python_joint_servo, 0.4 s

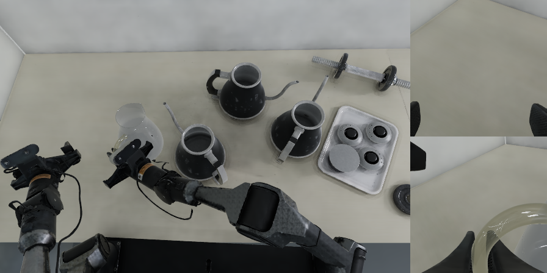R joints 69 136 -93 23 -23 -5, 267 293 121, 48 82 -32, 80 -56 -23, 11. L joints 30 55 -19 -6 3 5, 238 441 180, 71 42 -57, 51 -86 0, 98. Camera 4 -2 869, 40 4 -92, 3 -100 -3
right.servo_j([1.207, 2.371, -1.618, 0.408, -0.401, -0.089])
right.gripper.move(0.011)
left.servo_j([0.520, 0.956, -0.324, -0.097, 0.055, 0.094])
left.gripper.move(0.098)

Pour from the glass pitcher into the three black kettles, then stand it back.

right.servo_j([1.214, 2.399, -1.605, 0.406, -0.493, -0.204])
right.gripper.move(0.000)
left.gripper.move(0.099)
